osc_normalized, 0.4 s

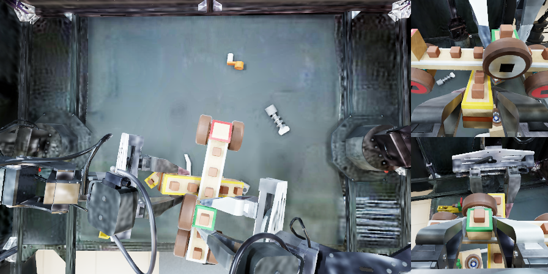R -104 -1 371, 14 85 -51, 99 -17 0, 30. L -65 49 320, -11 -86 -50, -99 14 -3, 31. Camera -1 1 700, 4 2 -100, 1 -100 -2

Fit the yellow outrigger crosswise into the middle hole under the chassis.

[0.000, -0.001, -0.001, 0.000, 0.000, 0.000, 1.00, 0.080, -0.082, -0.443, -0.076, 0.129, 0.052, 1.00]
